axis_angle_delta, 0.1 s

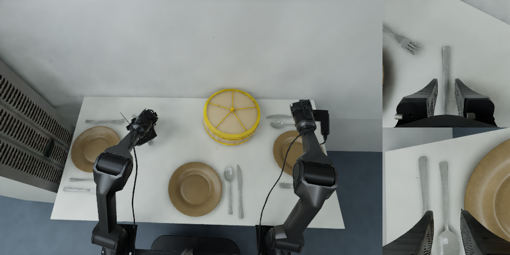R 459 -456 123, 25 -43 -87, -95 5 -30, 25. L 489 266 44, 36 36 -86, 56 -82 -11, 26. Camera 12 -1 990, 43 2 -90, 1 -100 -2

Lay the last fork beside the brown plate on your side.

right position: 0.0 0.0 0.0; rotation: 0.67 -0.17 -0.72 0.1; gripper: 2.5
left position: 0.1 0.3 -1.6; rotation: 0.29 0.59 -0.75 0.9; gripper: 2.6
